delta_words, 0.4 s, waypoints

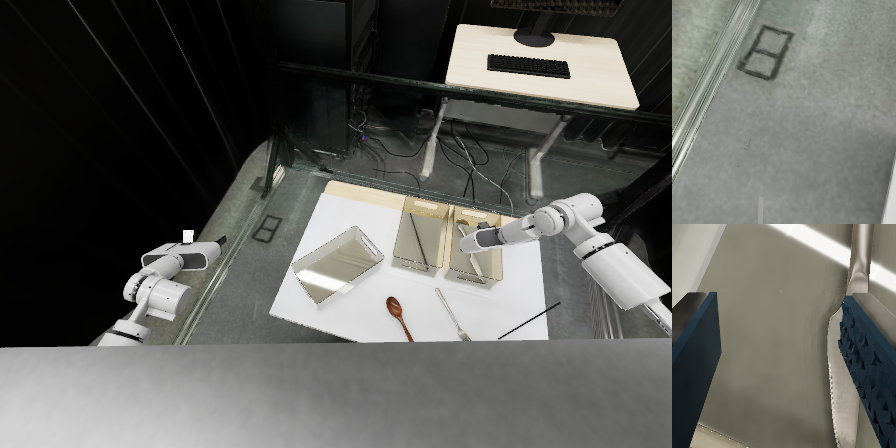R 396 786 440, -5 94 34, 99 0 15, 37. L -416 755 460, -1 67 75, 100 -1 2, 94. Base. Camera 887, -2 83 56, 100 3 0

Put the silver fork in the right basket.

R left 48 down 5 near 108 tipnear 4 ccw 6 tipright 1 open 1 L right 0 tipaway 0
